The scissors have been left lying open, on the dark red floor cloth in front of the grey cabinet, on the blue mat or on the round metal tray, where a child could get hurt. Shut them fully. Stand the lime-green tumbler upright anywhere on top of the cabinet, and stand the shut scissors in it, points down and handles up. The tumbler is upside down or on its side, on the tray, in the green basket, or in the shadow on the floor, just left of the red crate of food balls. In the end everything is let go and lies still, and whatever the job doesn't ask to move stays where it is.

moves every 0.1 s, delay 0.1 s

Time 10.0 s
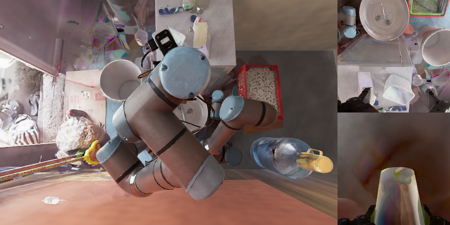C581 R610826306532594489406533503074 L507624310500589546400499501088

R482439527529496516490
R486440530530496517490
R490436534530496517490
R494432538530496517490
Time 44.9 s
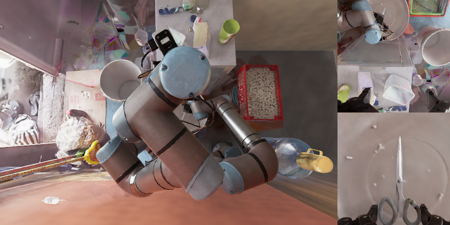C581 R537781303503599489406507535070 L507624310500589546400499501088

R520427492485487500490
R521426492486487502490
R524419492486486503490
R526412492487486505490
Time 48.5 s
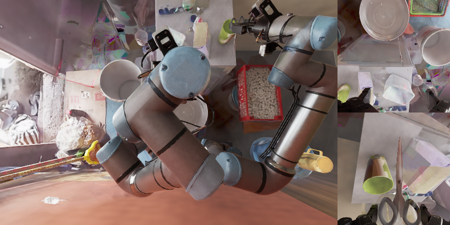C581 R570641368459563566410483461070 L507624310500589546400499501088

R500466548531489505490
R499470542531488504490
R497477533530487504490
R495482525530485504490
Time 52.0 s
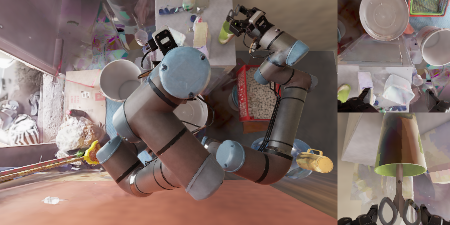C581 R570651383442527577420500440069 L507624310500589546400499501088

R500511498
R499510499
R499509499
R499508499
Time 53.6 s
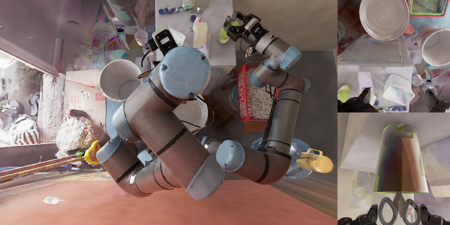C581 R570658382442526577420500440069 L507624310500589546400499501088

R500503500
R500504500
R500504500
R499503499
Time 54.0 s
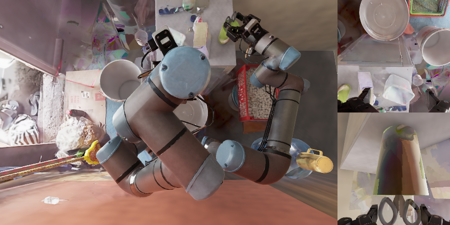C581 R570659382442526577420500440069 L507624310500589546400499501088

R499502499
hold
hold
hold
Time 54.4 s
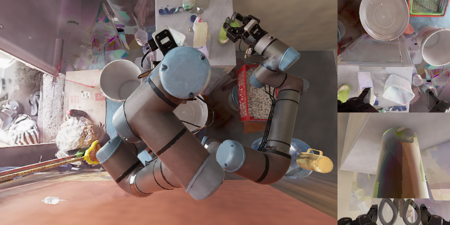C581 R570660382442526577420500440069 L507624310500589546400499501088

hold
hold
R500499500500500500518
R500499500500500500518
R500499500500500500518
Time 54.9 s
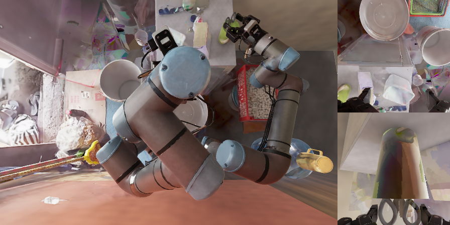C581 R570660382442526577420500440069 L507624310500589546400499501088

R500499500500500500518
R500499500500500500513
hold
hold
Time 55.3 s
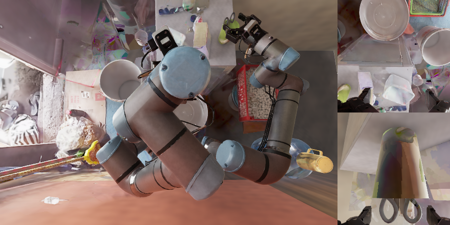C581 R570660382442526577420500440087 L507624310500589546400499501088

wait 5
R510488486
R520476473
R531464460
R537457451
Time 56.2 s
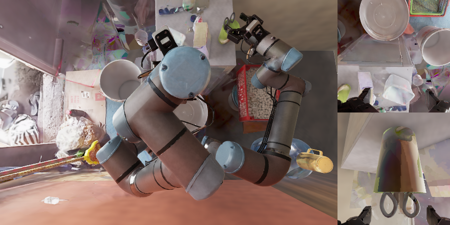C581 R573656378442526577420500440087 L507624310500589546400499501088

R530465460
R521475471
R512485483
R506492492
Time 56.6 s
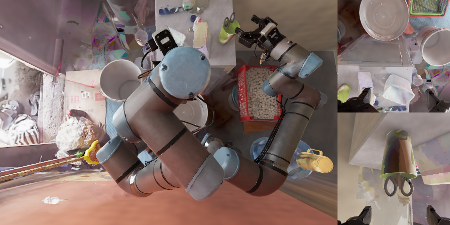C581 R579649370442526577420500440087 L507624310500589546400499501088

R503496496
R502498498
hold
hold
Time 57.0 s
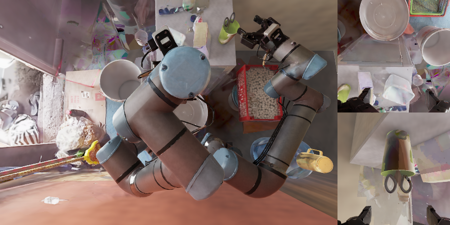C581 R580647368442526577420500440087 L507624310500589546400499501088

hold
hold
hold
hold
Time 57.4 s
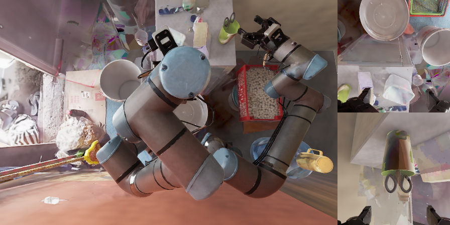C581 R580647368442526577420500440087 L507624310500589546400499501088

hold
hold
hold
hold
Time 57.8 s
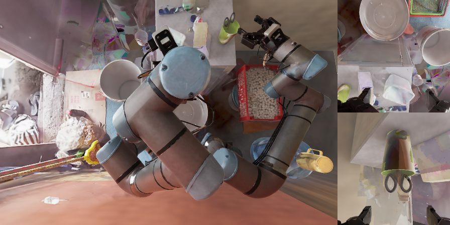C581 R580647368442526577420500440087 L507624310500589546400499501088

hold
hold
hold
hold
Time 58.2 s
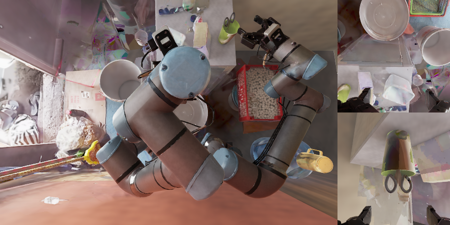C581 R580647368442526577420500440087 L507624310500589546400499501088

done
